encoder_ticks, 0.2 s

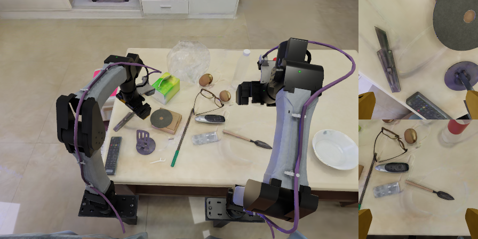R joints -12 77 97 -82 -7 -11, 277 -273 302, 48 1 -87, 0 -100 -1, 93. L joints -11 109 94 -74 0 30, 353 158 119, 1 0 -100, -66 -75 0, 91. Camera -134 -48 822, 53 3 -85, 3 -100 -2
1907,2921,3153,1112,1970,1924,93,1918,3288,3119,1201,2050,2386,91

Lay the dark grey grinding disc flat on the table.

1907,2921,3153,1112,1970,1924,93,1866,3306,3127,1216,2045,2499,93
